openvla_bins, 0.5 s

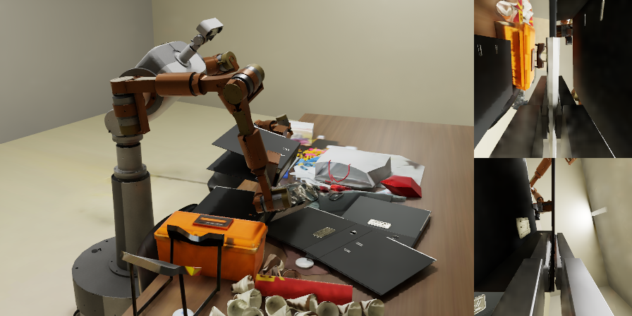R 111 24 1653, 17 -38 91, 22 -89 -41, 2. L 130 -13 1935, -33 33 -89, 12 -92 -38, 2. Base. Camera 902, 0 -94 -34

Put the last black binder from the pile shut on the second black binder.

125 130 130 122 135 110 0 128 127 127 127 127 128 0 128 128 128
